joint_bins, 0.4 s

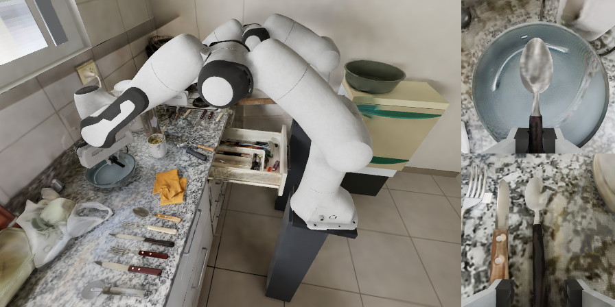R joints 4 67 3 -62 16 128 -54, 754 -179 21, -2 27 -96, 100 8 0, 42. L joints 3 52 -2 -76 5 131 59, 751 330 103, 5 4 -100, -27 -96 -5, 10. Camera 169 837 694, 17 -73 -67, -97 -23 0

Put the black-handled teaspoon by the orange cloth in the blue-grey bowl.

129 132 128 135 128 126 131 122 128 141 128 141 129 128 129 21
